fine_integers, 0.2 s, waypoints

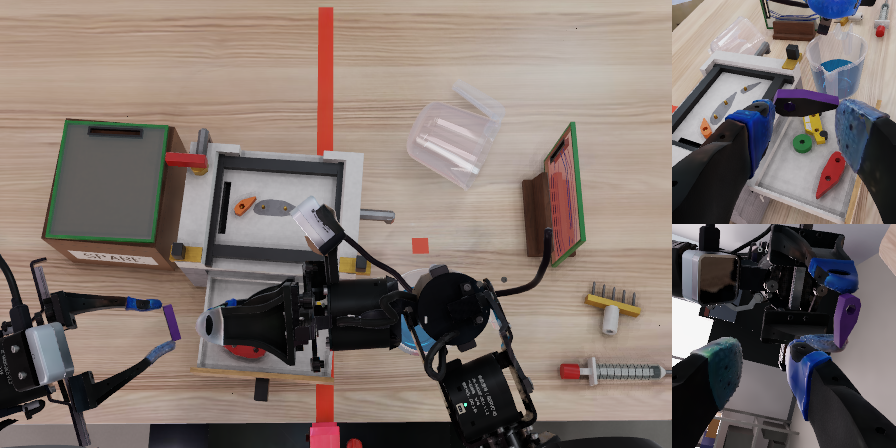R 150 92 278, -6 100 -1, 30 1 -95, 22. L 156 138 234, 33 -92 -20, -94 -30 -17, 31. Camera 44 -13 896, 29 0 -96, -1 -100 0
15024,9228,27758,-15574,-2888,-1934,2181,15613,13791,23360,15509,-13133,14395,3121

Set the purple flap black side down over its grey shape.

15034,9256,27745,-15571,-2878,-1928,2224,15029,14066,24439,14405,-13063,15044,2088
